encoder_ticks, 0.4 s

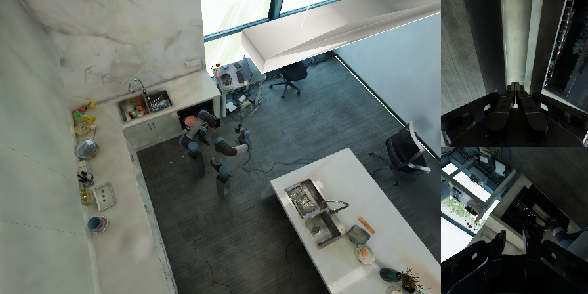R joints -188 -80 120 -150 -36 77, 563 4 596, 32 77 -56, -86 -1 -51, 31. L joints -178 -18 129 -242 -64 -135, 473 511 192, 57 46 -68, 31 65 70, 1. Camera -727 -806 2987, 35 29 -89, 64 -77 0
-96,1141,3410,337,1633,2927,31,26,1848,3516,-706,1318,514,1

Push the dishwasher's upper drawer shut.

-96,1141,3410,337,1633,2927,31,15,1877,3485,-723,1376,529,0
